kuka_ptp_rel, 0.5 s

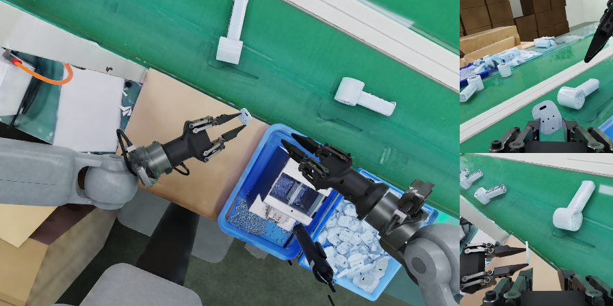R joints 30 16 -86 106 96 -29 -27, 427 -118 203, 16 78 -61, 63 -55 -54, 32. L joints 16 -37 69 -117 -41 -1 -37, 416 -12 150, 74 -61 -29, -67 -72 -17, 28. Camera 436 30 760, -15 -9 -98, 43 -90 1

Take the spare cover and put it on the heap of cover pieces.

R: PTP_REL {A1 2.37, A2 4.27, A3 -4.73, A4 -1.45, A5 1.82, A6 3.02, A7 0.62}
R: GRIP(31.9)
L: PTP_REL {A1 -1.18, A2 -2.15, A3 0.02, A4 2.05, A5 1.26, A6 0.19, A7 1.99}
L: GRIP(24.1)
